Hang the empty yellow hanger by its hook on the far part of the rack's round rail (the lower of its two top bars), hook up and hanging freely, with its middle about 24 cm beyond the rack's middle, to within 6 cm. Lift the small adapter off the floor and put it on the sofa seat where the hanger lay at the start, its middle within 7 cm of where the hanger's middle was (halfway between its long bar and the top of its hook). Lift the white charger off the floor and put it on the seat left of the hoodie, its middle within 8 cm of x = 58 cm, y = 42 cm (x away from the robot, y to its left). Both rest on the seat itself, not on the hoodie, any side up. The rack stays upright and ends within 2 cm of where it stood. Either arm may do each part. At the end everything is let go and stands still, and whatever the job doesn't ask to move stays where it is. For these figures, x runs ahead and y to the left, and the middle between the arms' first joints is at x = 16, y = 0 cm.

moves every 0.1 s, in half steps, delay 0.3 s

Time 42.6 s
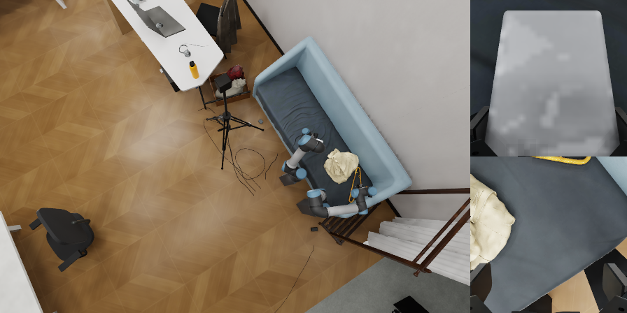C580 R797999264500600502483502402085 L733999409559578478465500406084

hold
L498496499500500500514
hold
hold
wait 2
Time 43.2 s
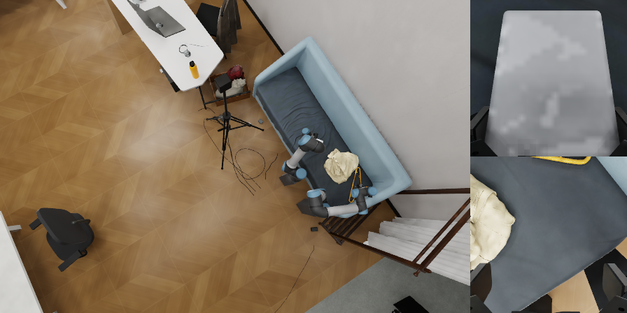C580 R797999264500600502483502402085 L733999409559578478465500406084

hold
hold
hold
hold
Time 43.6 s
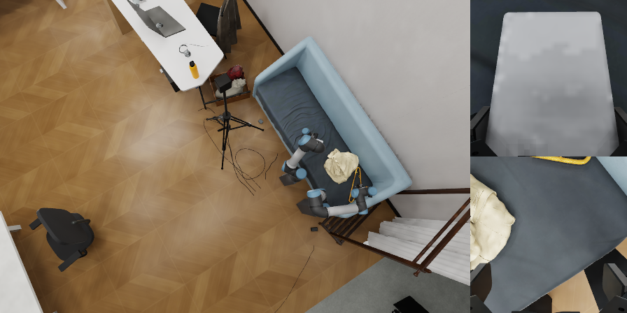C580 R797999264500600502483502402085 L733999409559578478464500407085

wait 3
L496496503
L491490504
L482478508
L475468512
L466450516
L460436519
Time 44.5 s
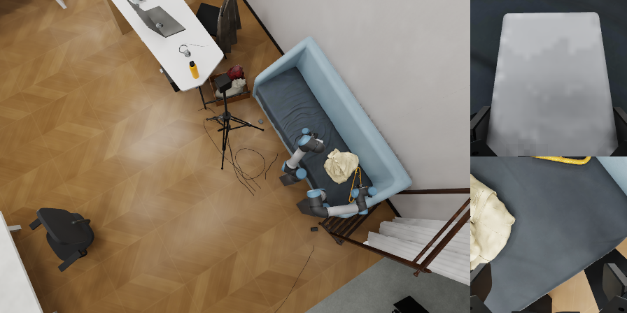C580 R797999264500600502483502402085 L733999409559578478465500407085

L450416520
L444400524
L438388525
L435382526
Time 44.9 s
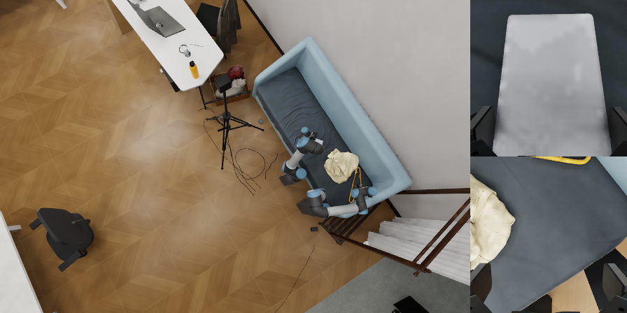C580 R797999264500600502483502402085 L729999411559578478465500406085

L450408520
L466434516
L481462510
L492478507
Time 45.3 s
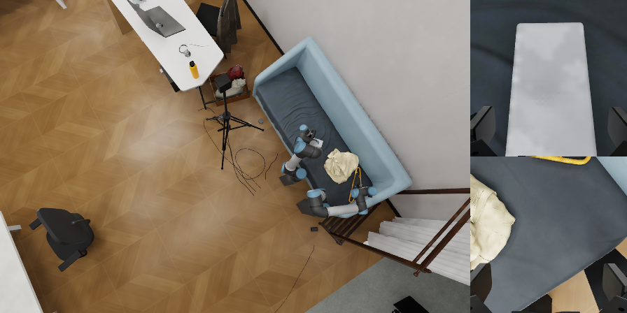C580 R797999264500600502483502402085 L721999413559578478465500406085

L497488505
L500494504
L502496505
L503496504
